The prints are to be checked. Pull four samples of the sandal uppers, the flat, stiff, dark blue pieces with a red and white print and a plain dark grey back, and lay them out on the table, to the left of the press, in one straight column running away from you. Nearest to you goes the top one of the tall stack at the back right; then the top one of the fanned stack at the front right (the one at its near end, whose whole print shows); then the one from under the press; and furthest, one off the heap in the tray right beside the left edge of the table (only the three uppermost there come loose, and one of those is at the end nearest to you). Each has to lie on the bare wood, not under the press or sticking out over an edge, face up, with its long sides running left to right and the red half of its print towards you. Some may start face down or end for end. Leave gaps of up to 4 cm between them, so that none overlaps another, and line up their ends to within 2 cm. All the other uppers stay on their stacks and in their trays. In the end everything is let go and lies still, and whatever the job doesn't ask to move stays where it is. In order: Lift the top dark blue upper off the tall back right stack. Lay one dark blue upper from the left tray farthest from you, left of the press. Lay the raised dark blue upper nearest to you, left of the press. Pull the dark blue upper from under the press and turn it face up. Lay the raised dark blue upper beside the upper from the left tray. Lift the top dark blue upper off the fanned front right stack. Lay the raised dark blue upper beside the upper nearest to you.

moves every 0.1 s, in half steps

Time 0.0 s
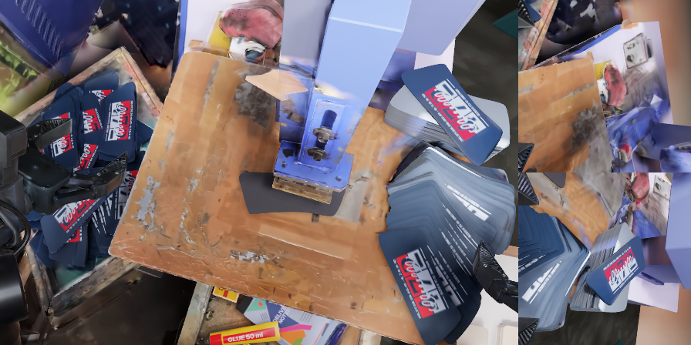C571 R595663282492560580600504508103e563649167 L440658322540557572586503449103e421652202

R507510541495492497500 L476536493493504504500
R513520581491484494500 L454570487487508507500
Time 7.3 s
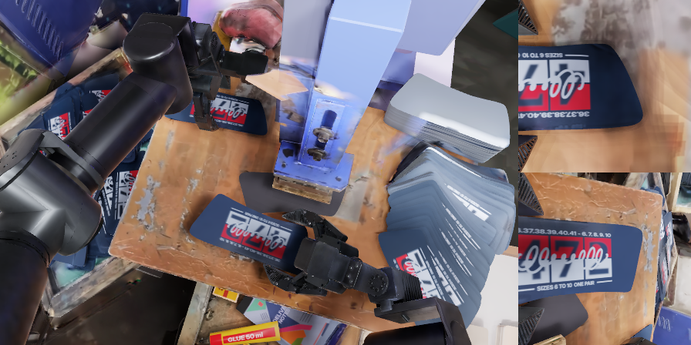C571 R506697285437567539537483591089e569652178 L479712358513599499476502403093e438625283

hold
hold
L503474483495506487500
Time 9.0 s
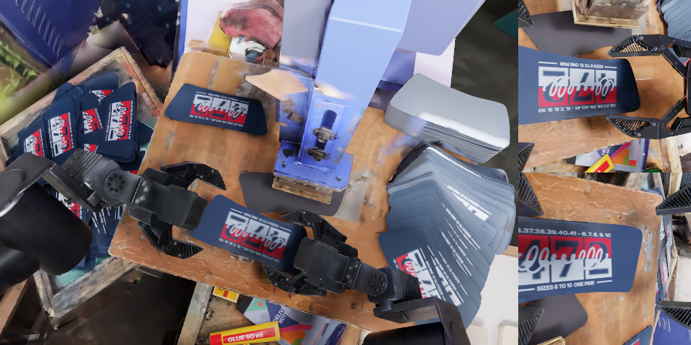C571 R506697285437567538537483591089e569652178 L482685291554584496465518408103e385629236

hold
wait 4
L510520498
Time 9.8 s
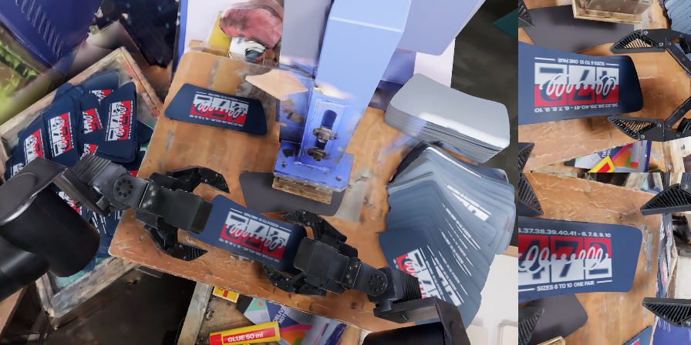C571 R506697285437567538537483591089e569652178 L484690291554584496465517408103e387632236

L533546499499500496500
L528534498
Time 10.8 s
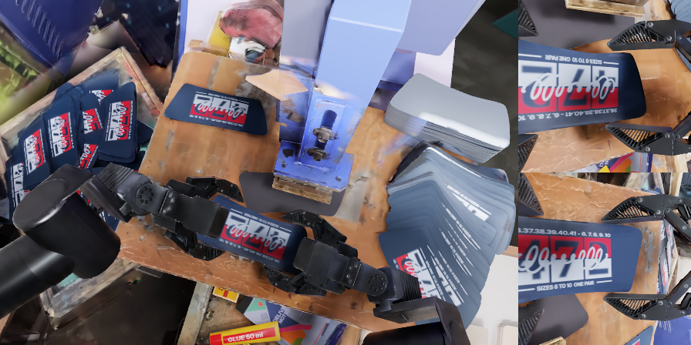C571 R506698285437567538537483591089e569652178 L489698291555584496465518408091e391636236

hold
hold
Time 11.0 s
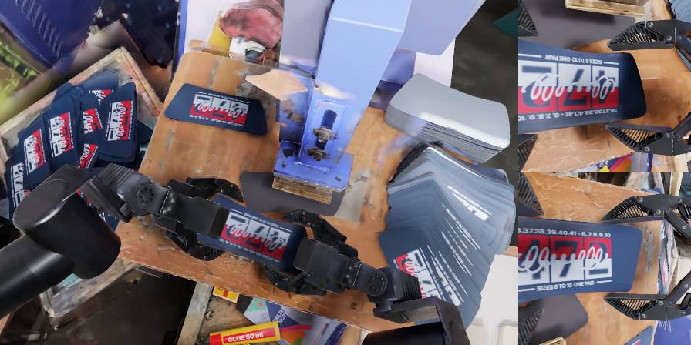C571 R506698285437567538537483591089e569652178 L489698291555584496465518408091e391636236

hold
R500498500500500502515
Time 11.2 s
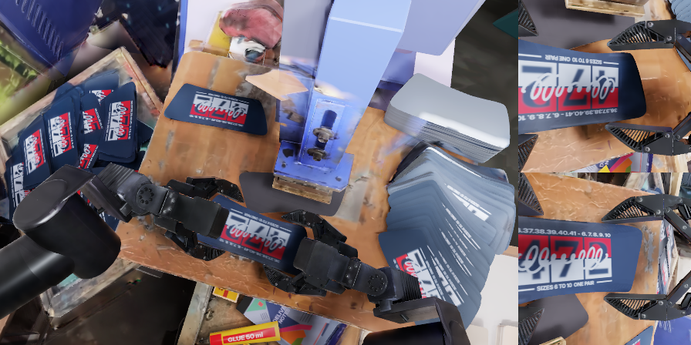C571 R506697285436567538537483591090e569652178 L489698291555584496465518408091e391636236

R500498500500500502515
R507494496500500500512
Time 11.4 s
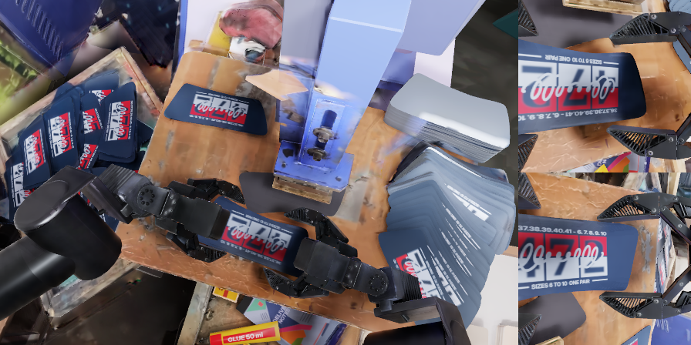C571 R505697285436567538537483591101e569652177 L490698290555583495465518408091e391636236

R515490493500500498505 L497500505
R529476484e530488486 L455508501496498499490
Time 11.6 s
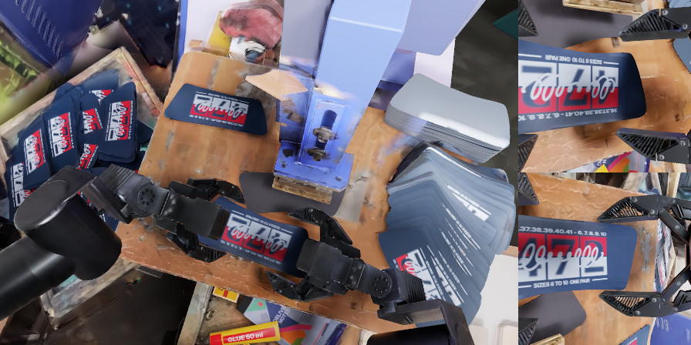C571 R507695284436567538537483591104e571651177 L489697290556583495465518408091e390635235

R540464477e536482476 L414516500489494496490
R563478478503510514500 L371542499484490499490
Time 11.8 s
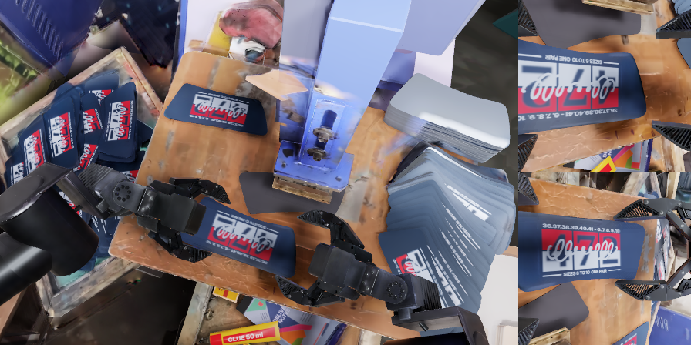C571 R511691282435565540538483591104e574649173 L480699290558581492467514407091e385631233

R580494483506522529500 L355554492479488498490
R608524516494520530500 L359552491479488498490
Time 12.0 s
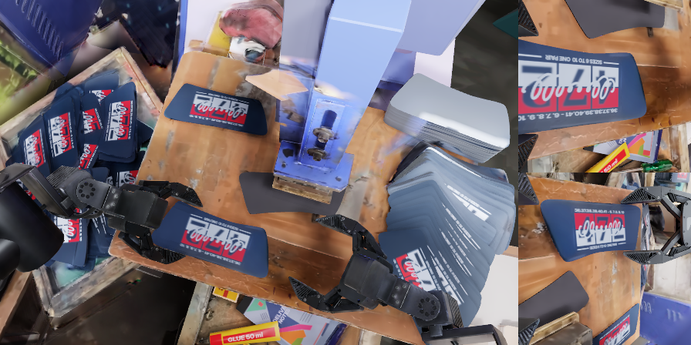C571 R518690281430556544546488588104e575647169 L467703289561579488471508405091e381626230

R614534554485512528500 L371544491482490500490
R603526601485496517500 L414538492488492501490
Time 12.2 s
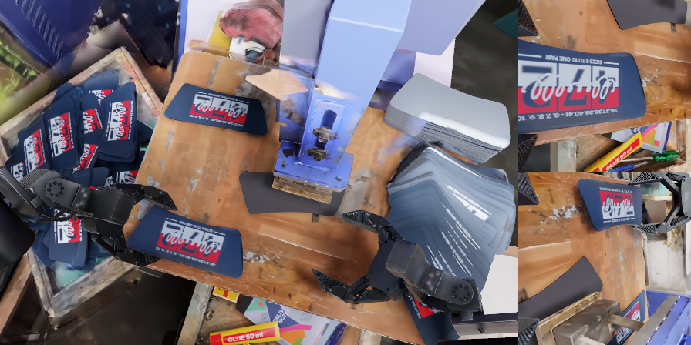C571 R528694287425552542548498588104e577648175 L456707288562577486474503404091e379623228

R584522617484482512500 L450536496492494502490
R557520613491460496500 L481520498496498499514
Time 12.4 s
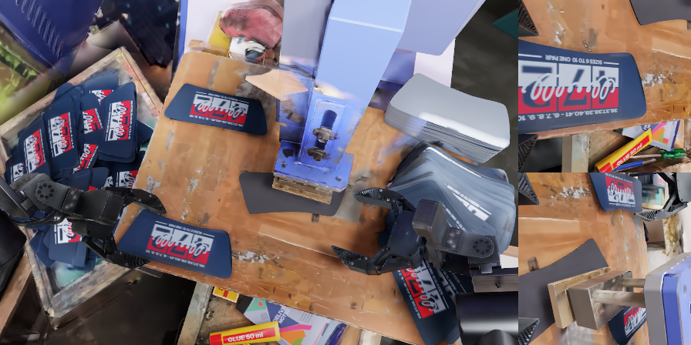C571 R535697297420552531538505592104e581649192 L452710287562577485475501403092e379623228

R534526593499444484500 L495506503498498500512
R525522570504448481500 L499498506500500500510
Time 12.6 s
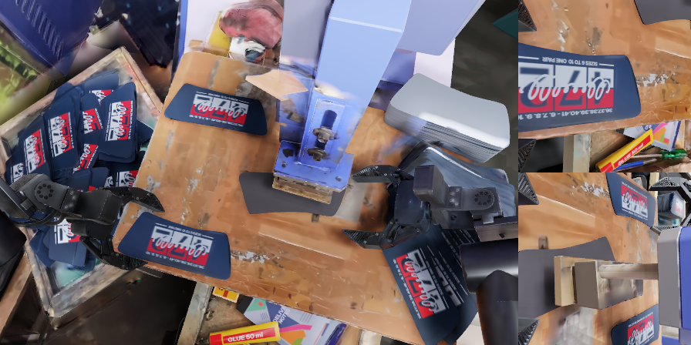C571 R538701304419557514519503598104e584646211 L452711287562577484475500403100e379623228

R524514554506456482500 L499498504500500500505
R513506530504476489500
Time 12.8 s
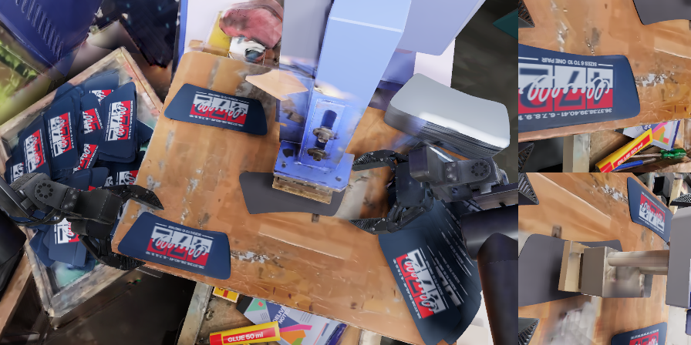C571 R540702308421561504505500600104e584643223 L452711287562577484475500403103e379624228

R506498517501494496500
hold
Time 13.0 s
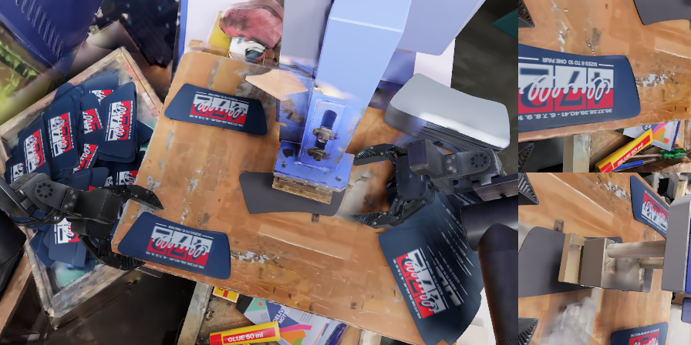C571 R540702310421562503504500600104e584641225 L452711288562577484475500403103e379624228

hold
hold
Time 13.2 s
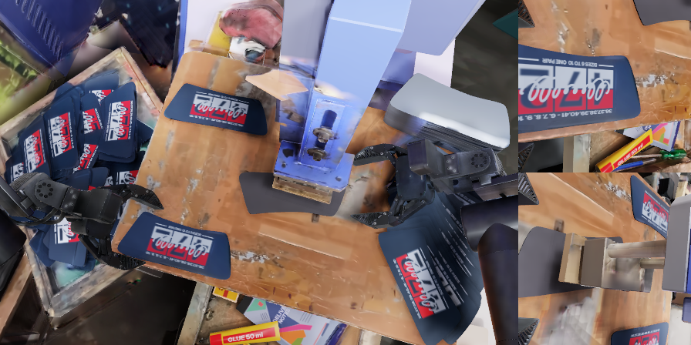C571 R540702310421562503504500600104e584641225 L452711288562577484476500403103e379623228

hold
R484514499 L504480501523506495500
R465530501 L510458500545512490500
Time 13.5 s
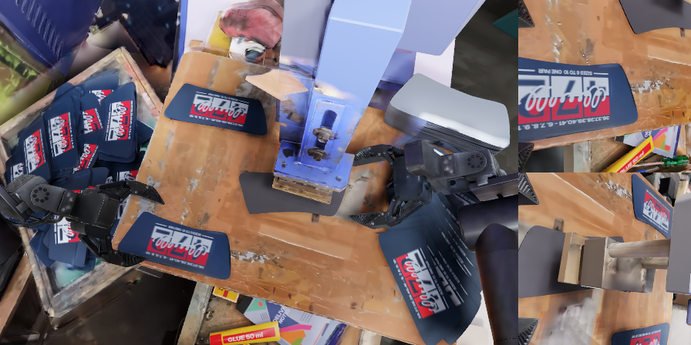C571 R538704310422562503504500600104e583642226 L453707290564577493474514404103e377621226

R455536499 L530454477558518486500
R457532499 L551458469566522482500
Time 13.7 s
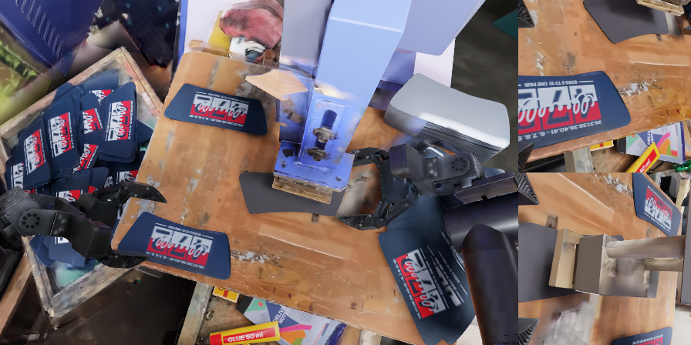C571 R534707310422562503504500600104e581643227 L457702290568573508468539413103e375618221

R467524501 L565460462567524478500
R476518501 L571458469568524473500
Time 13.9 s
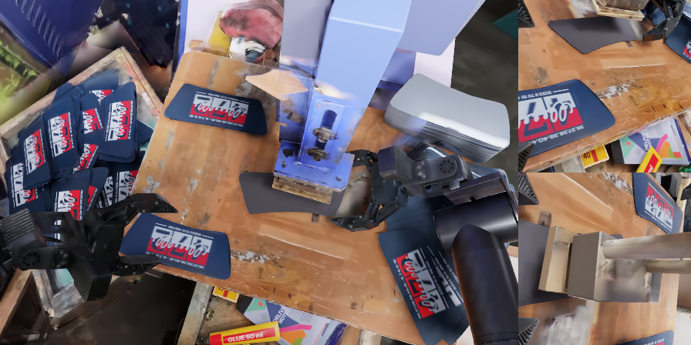C571 R531710310421562503504500600104e579643228 L464697287575563519465563430103e376619215

R488510501500500502490 L572456474568524471500
R494504499500500502490 L570452481569524471500
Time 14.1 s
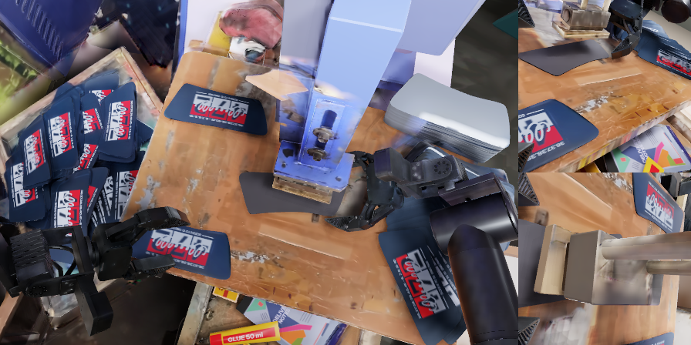C571 R529711310421561503503500600100e578643228 L472692285583549526467582453103e379622210

R498502502500502500491e513494501 L567448488571524471500
Re513494501 L565444490571524471500
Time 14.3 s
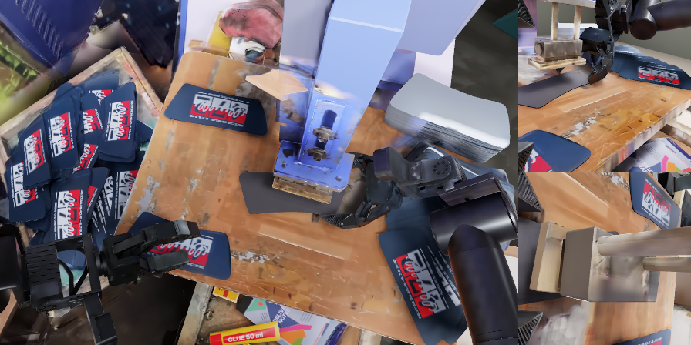C571 R529710310421561504504500600094e579643228 L478687283590532529473594480103e382627208

R505504497500498498488 L565442490569524471500
R505504497498500498489 L567438488569528469500
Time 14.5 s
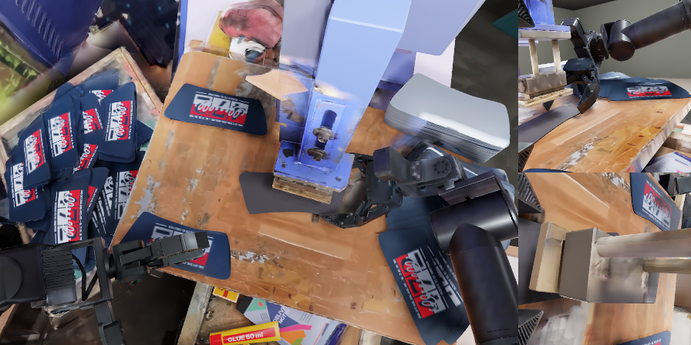C571 R529710310421561503503499600090e580642229 L485681282595515526483598507103e386631207

R505506497498502498491 L569436487569528471500
R503508497500502498495 L571438489569528471500
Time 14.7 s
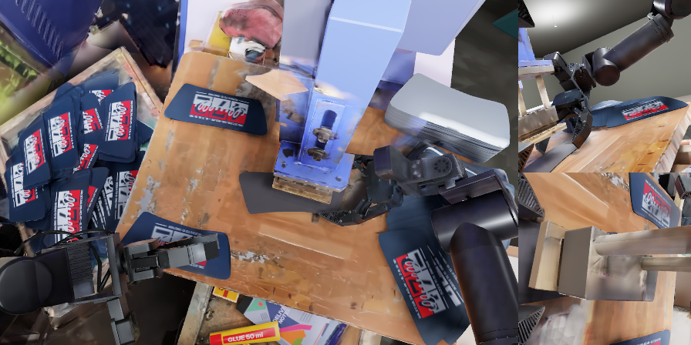C571 R529709311421561503504499600086e580642228 L491675280598499517495594534103e389635210

R503504495 L574444484560528473500
R503500495 L575454486551526479500
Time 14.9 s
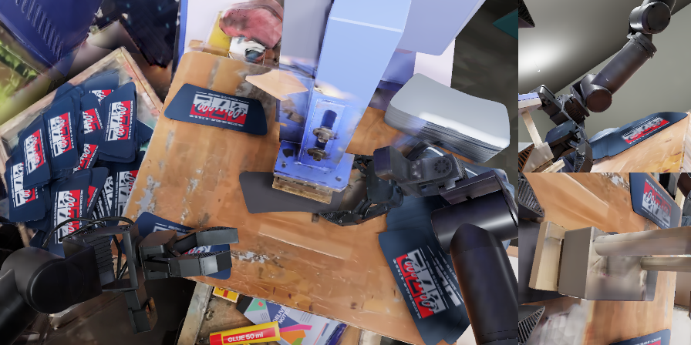C571 R529709310421561504504499600086e580642228 L499670278599488506507585552103e392639214

R503490495 L546472494528514488500
R503480497 L517488503507504494500
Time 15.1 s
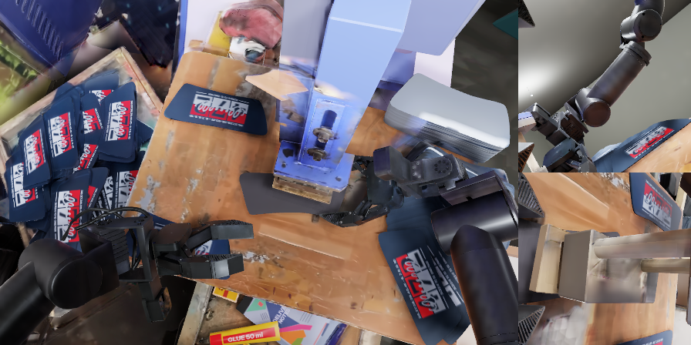C571 R529709310422562503504500600086e581643227 L502667278599484501513580558103e395641216

R502482500e516494497
R500490502e511494502
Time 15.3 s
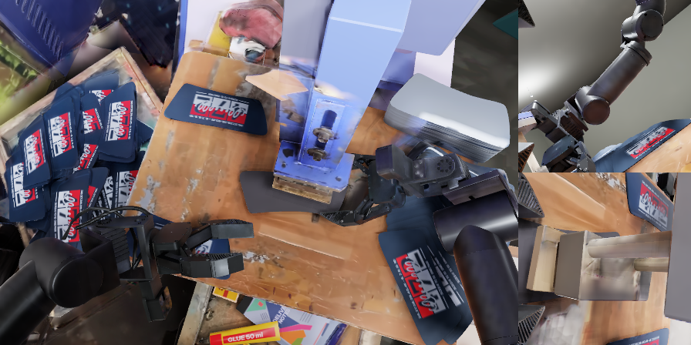C571 R529708310421562504505500600086e582642226 L502667278599483501513580558103e395641217

hold
R498494502
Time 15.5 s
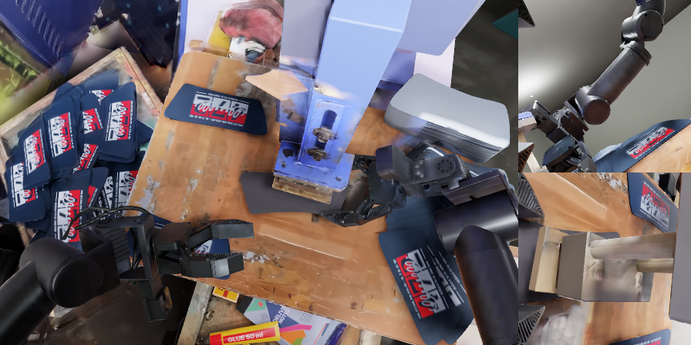C571 R530708310422562504505500600086e582642226 L503667278599483501513580558103e395641217

R498494500
R498494500
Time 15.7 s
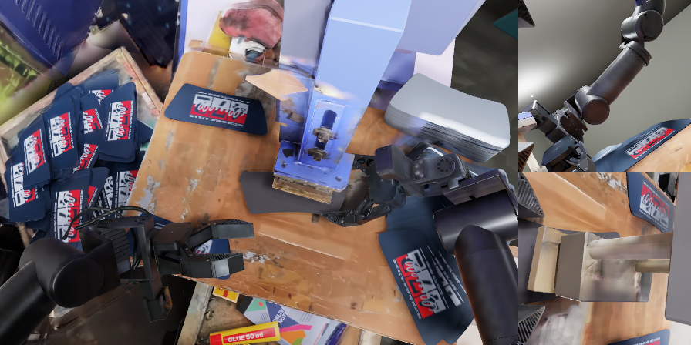C571 R529708310421562504504500600086e582642226 L503667278599483501513580558103e395641217

hold
hold
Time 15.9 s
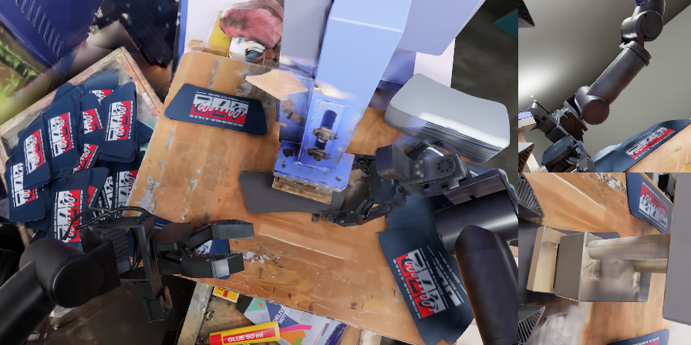C571 R529707310421562504504500600086e582642226 L503667278599483501513580558103e395641217

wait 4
R520500490
R539498480
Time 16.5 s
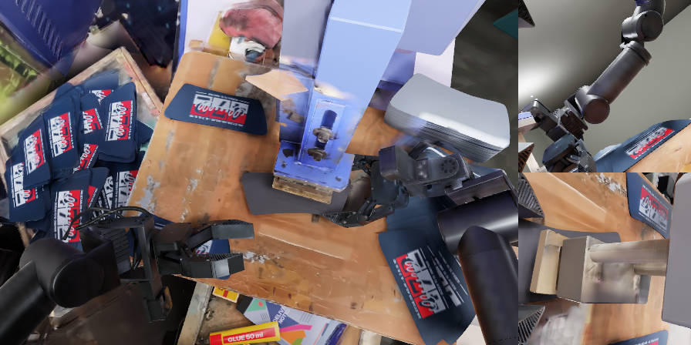C571 R532707308421562503504500600086e584642225 L503667278599483501513580558103e395641217

R544500458
R536498439
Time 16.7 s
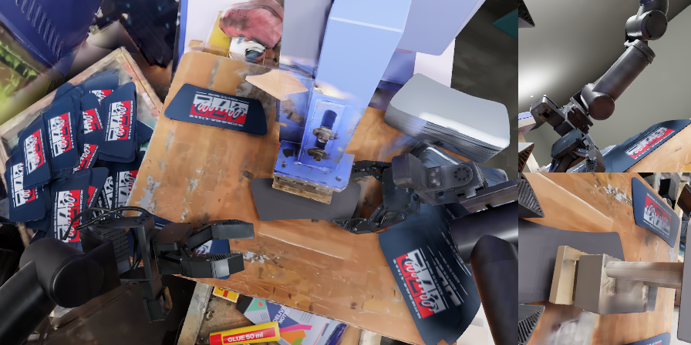C571 R536706304421562504504499600086e587642220 L503667278599483501513580558103e395641217

R516496413
R497494398
